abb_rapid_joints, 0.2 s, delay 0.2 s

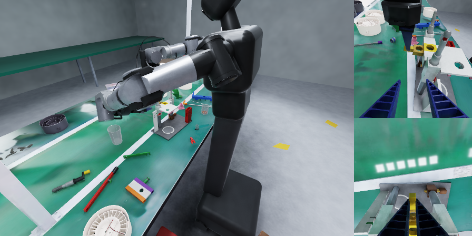R joints -91 -16 69 -57 -83 87 -21, 398 37 156, 0 1 -100, -13 -99 -1, 12. L joints -60 58 -76 -52 -17 -76 21, 391 152 170, -9 -92 -39, -99 5 13, 46. Camera -163 769 644, 41 -72 -56, -87 -50 0
T_ROB_R: MoveAbsJ [-91.1,-15.7,68.5,-57.5,-83.0,86.9,-21.1], vmax, fine, tool0;
T_ROB_R: g_MoveTo 11.9;
T_ROB_L: MoveAbsJ [-59.7,58.4,-75.8,-51.8,-16.9,-76.5,20.7], vmax, fine, tool0;
T_ROB_L: g_MoveTo 46.3;

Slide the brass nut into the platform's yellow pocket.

T_ROB_R: MoveAbsJ [-90.4,-16.7,68.8,-61.4,-82.7,87.0,-18.5], vmax, fine, tool0;
T_ROB_R: g_MoveTo 0.0;
T_ROB_L: g_MoveTo 45.9;
